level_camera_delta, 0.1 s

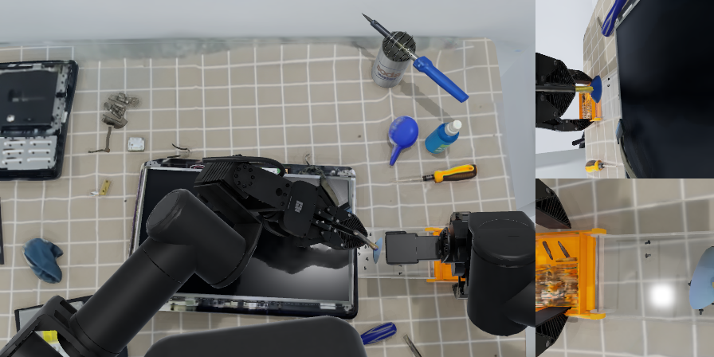R 316 1104 126, 14 99 0, 0 0 100, 87. L 134 1005 143, 78 58 -23, 26 3 97, 8. Camera 1109, 0 97 23, 100 0 0

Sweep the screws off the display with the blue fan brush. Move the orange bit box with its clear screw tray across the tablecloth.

R500500500500500500478 L486479505501500501492
